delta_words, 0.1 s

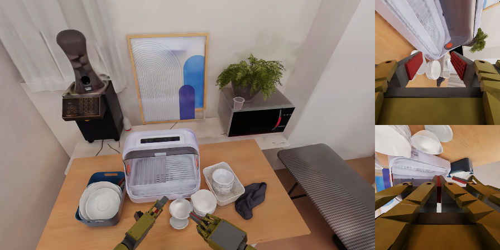R 25 722 292, -70 35 62, -68 -6 -73, 0. L -99 712 331, 39 44 81, 41 -87 27, 57. Base. Camera 898, 0 66 76, 100 0 0

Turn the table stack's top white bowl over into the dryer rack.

R right 1 down 11 near 4 tipnear 1 ccw 2 tipright 4 open 40 L right 0 open 1 B500500500
